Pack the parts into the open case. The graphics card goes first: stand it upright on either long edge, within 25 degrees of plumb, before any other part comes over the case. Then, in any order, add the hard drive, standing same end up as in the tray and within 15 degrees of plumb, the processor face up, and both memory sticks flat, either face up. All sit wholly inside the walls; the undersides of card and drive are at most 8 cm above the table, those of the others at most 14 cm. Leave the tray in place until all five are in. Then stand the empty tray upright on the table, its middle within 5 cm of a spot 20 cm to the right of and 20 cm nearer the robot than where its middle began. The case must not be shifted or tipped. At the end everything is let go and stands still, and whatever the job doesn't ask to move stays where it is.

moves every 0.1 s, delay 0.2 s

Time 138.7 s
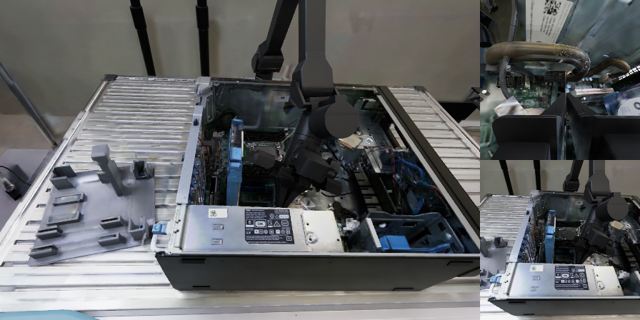C548 R524601308468565431406470515007

R500501500500500500516
hold
hold
hold
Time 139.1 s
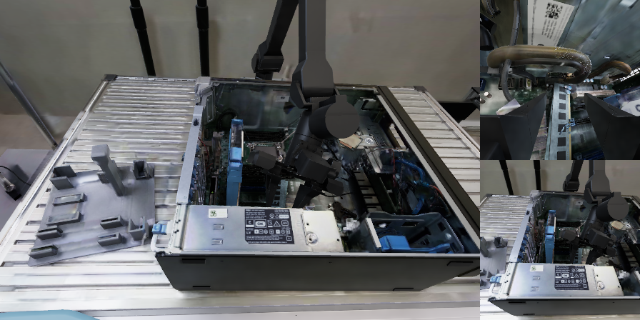C548 R524601308468564430406470515049

hold
R500485503
R500470506500499500500
R501454505
R502447503
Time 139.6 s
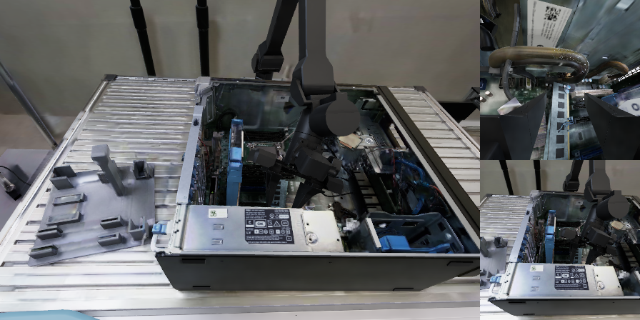C548 R524598309468565431406470515049

R499444503500501500506
R496444503500501500506
R485447505500500499500
R476451507501499498500
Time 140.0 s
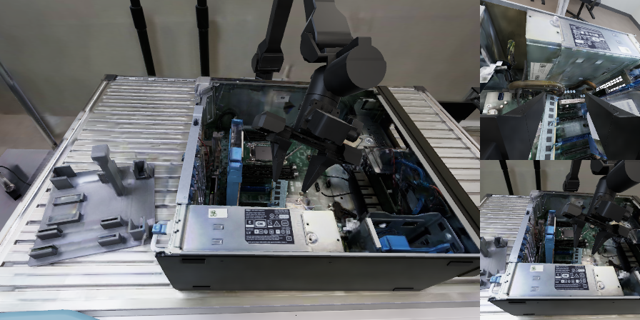C548 R524578309469565431406470514053

R467458509501498498500
R462463511502497498500
R459466512502497497500
R459467512502497497500
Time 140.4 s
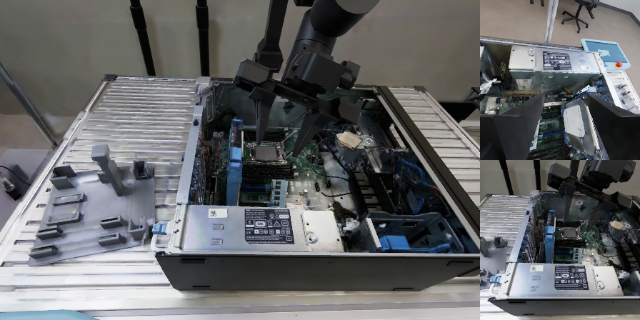C548 R513559312471567431405473513055

R458467511501497497500
R458468511502497497500
R459469511502497497500
R459469512502498497500
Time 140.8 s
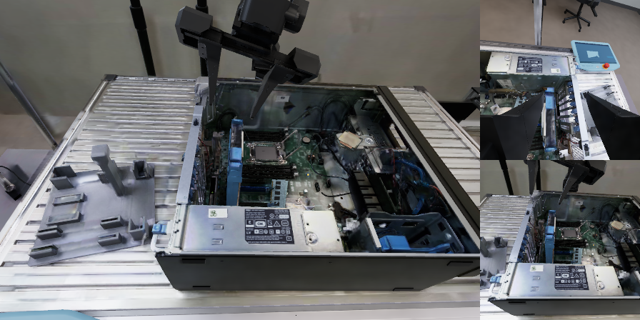C548 R496546316477570432403477509055

R458468511502498497500
R459469511502497497500
R476482507
R493494502
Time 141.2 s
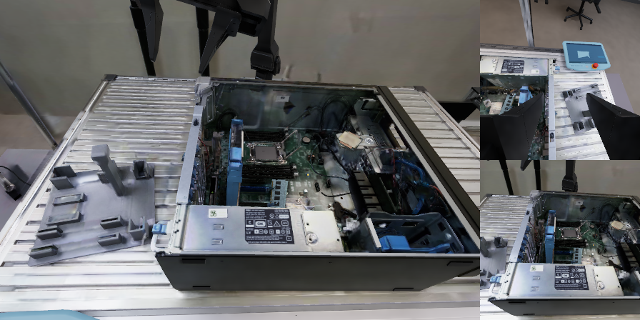C548 R479534321482573434402482506055

R502501498
hold
hold
hold
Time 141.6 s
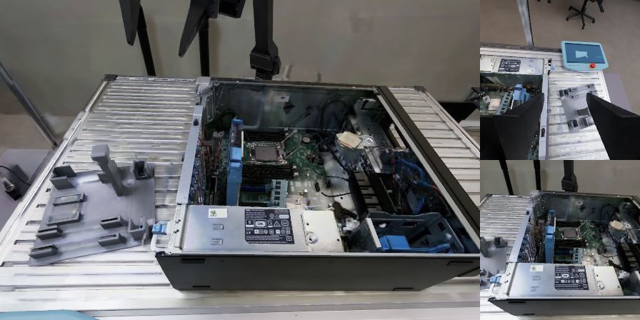C548 R475531322485574434402483504055

hold
R489512498502500500500
R460544496507498498500
R428582501512495494500
R412606513513493490500
R421600524509494488500
R449568522505496491500
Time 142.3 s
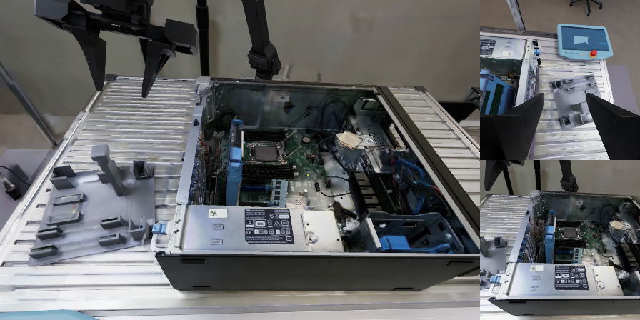C548 R456553323492581442401489499055

R480529510501498496500
R498504500
R502499499
hold
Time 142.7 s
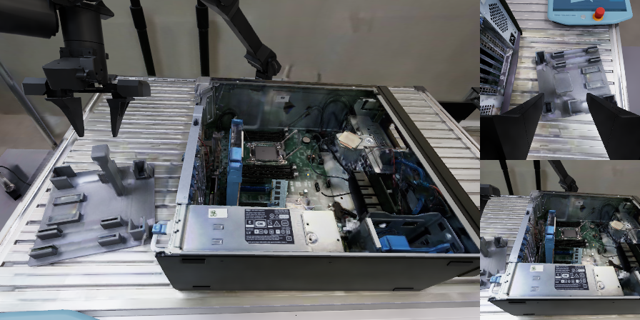C548 R438577330503584446400500494055

hold
hold
hold
R500503497
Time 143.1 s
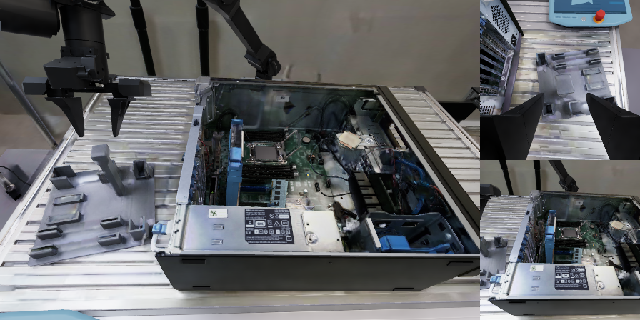C548 R438576330503584446400499493055

R500507496
R500509495
R500509495
R500506496500499500500
R500506496
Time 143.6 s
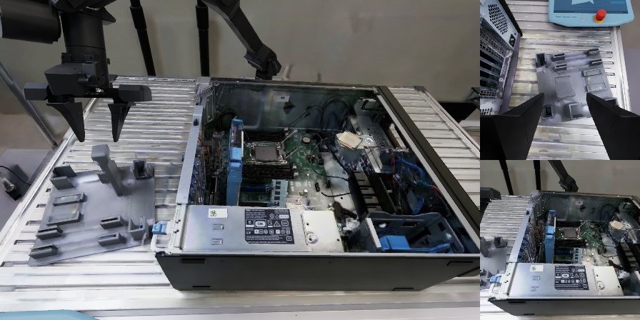C548 R438578329503584446400499493055

R500505496
R501506497
R500504497
R500505497
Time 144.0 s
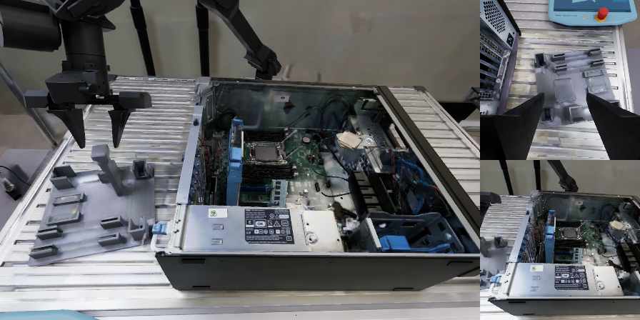C548 R438580327503584446400499493055

R500504497
R501504498
R501503498
R500504498
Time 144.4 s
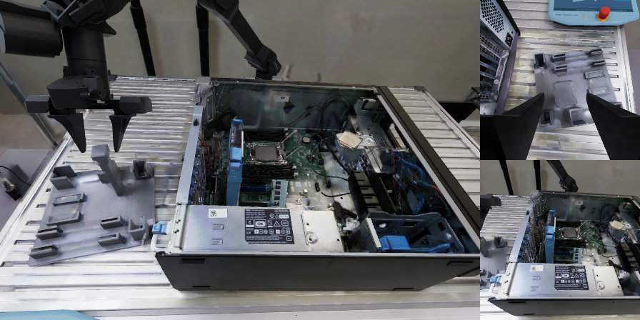C548 R439582326503584446400499493055

R500504497
R500505498
R501505498
R500505497
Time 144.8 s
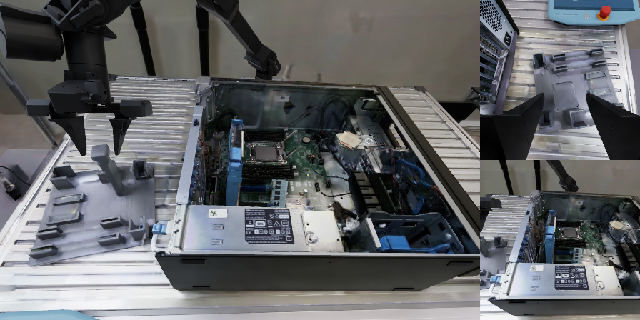C548 R439584325503584446400499493055

R500505497
R500503498500500499460
R501501499500500499460
R500500500500500500460
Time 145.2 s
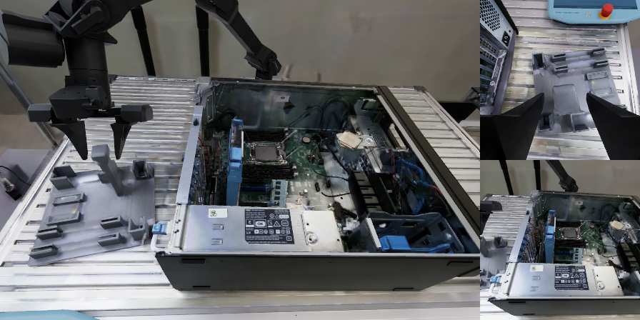C548 R439585324504584446400500493048

R500501500500500500475
R500500500500500500478
R500500500500500500478
R500500500500500500478
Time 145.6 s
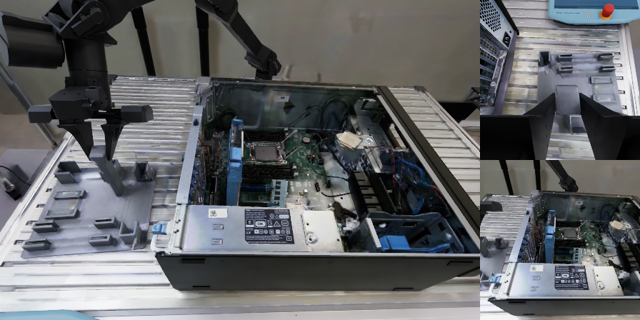C548 R439585324504584446400500492024

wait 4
R500494500
R500488501
R501484501
R501481501499500501490
R501487500
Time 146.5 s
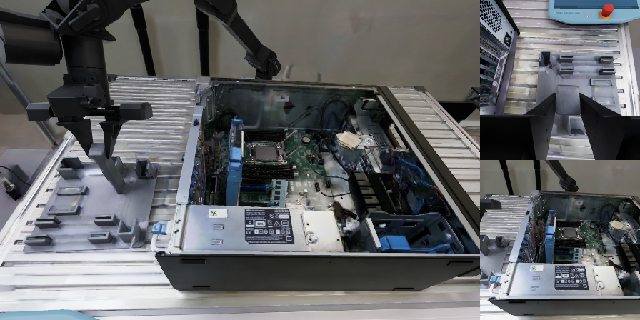C548 R439584324505584447400501493023

R500494500
R500497500
R500497500
hold
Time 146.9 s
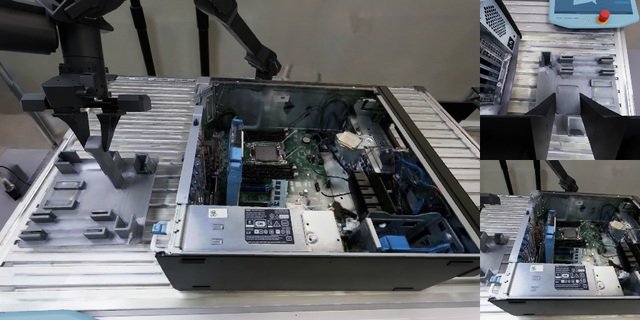C548 R439580325504584446400500493023

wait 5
R498500502500501500490
R494499510500503500490
R488498522500505500490
R483497534500508500490
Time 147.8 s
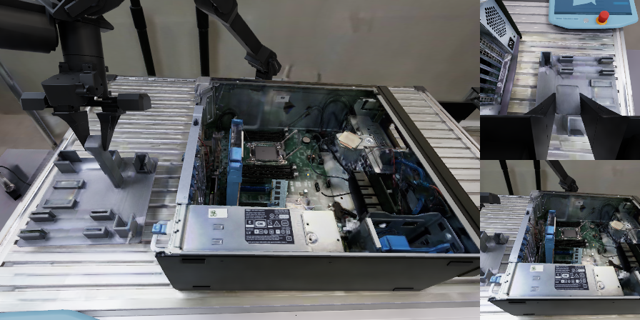C548 R439580325503584446400500494023

R481497543500510500490
R482499550500512500490
R484501556500513499490
R488502559500514499490
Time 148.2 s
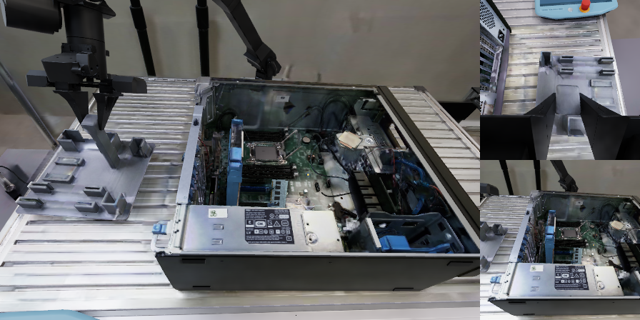C548 R433578337498584446400500503023

R493504560500514500490
R498506558500514500490
R502507554500513500490
R505508547500511499490
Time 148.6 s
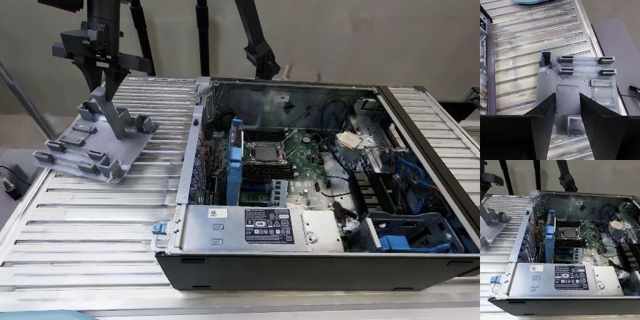C548 R428578364487584447403500524023

R506508538500509499490
R506507529501507500490
R505505517501504500490
R502502506
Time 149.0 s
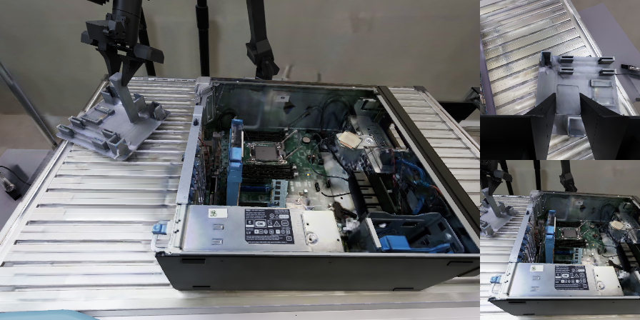C548 R430581381480584450408500538023

hold
hold
hold
hold
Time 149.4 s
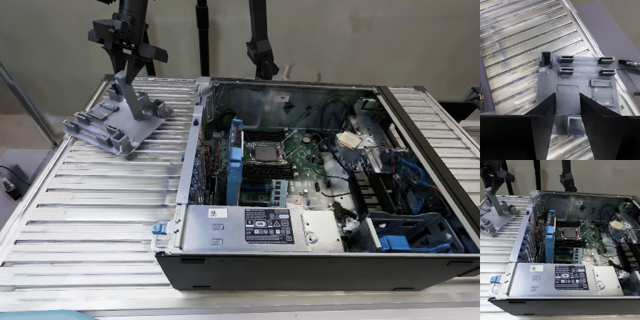C548 R431581384478584451409500540023

R500502500
R500503501
R500505500
R500505500
R500505500
R500506500
R500504500
